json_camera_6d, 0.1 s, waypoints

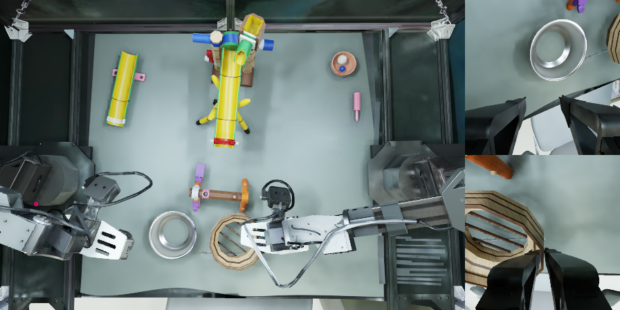R 75 222 760, -15 34 93, 98 14 11, 3. L -236 186 664, 29 27 92, 92 19 -34, 33. Camera 854, 0 -7 -100
{"right": {"position": [0.075, 0.222, 0.760], "rotation": [0.095, -0.928, 0.360, 0.984, 0.142, 0.107], "gripper": 0.003}, "left": {"position": [-0.236, 0.186, 0.664], "rotation": [0.272, -0.943, 0.194, 0.919, 0.194, -0.344], "gripper": 0.033}}

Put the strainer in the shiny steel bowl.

{"right": {"position": [0.105, 0.223, 0.744], "rotation": [0.086, -0.928, 0.363, 0.982, 0.140, 0.124], "gripper": 0.000}, "left": {"position": [-0.235, 0.195, 0.706], "rotation": [0.137, -0.982, 0.131, 0.939, 0.087, -0.334], "gripper": 0.033}}
